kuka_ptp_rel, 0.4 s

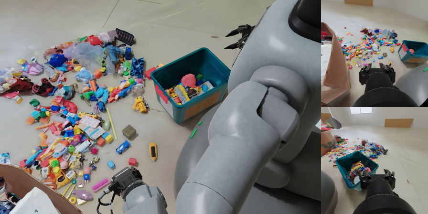R joints -89 76 79 98 -3 -12 -70, 306 -458 254, 74 31 -59, 39 -92 0, 79. L joints 44 5 50 -122 -73 -10 -12, 309 305 266, 60 -31 -74, -35 -93 10, 37. Camera -22 559 1202, 32 -48 -82, -83 -56 0

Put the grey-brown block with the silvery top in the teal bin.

R: PTP_REL {A1 5.23, A2 -13.50, A3 -16.65, A4 -0.35, A5 2.15, A6 -14.26, A7 -5.69}
R: GRIP(73.5)
L: GRIP(38.0)
